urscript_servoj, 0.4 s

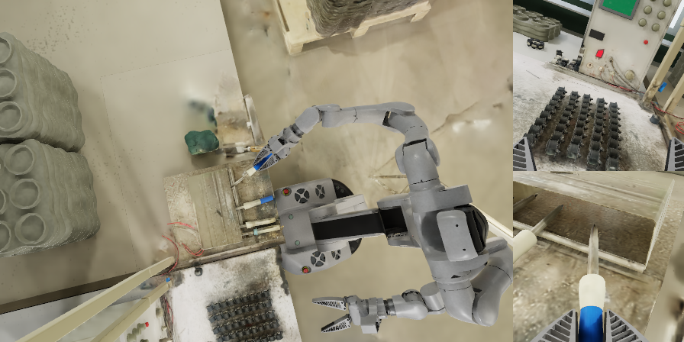R joints -106 -31 35 -124 19 -38 44, 451 -366 43, 73 36 -58, 44 -90 0, 23. L joints 141 -18 -8 -168 -16 30 -12, 364 253 184, 95 -1 -33, 10 -94 32, 119. Camera 523 -195 1444, -4 -11 -99, -97 23 2
servoj([-1.8567, -0.5353, 0.6086, -2.1569, 0.3297, -0.6699, 0.7681]) # right
rq_move(206) # right
servoj([2.4535, -0.3074, -0.1474, -2.9267, -0.2853, 0.5207, -0.2135]) # left
rq_move(3) # left

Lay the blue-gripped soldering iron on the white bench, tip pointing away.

servoj([-1.9578, -0.4418, 0.7340, -2.3636, 0.3911, -0.7725, 0.7382]) # right
rq_move(255) # right
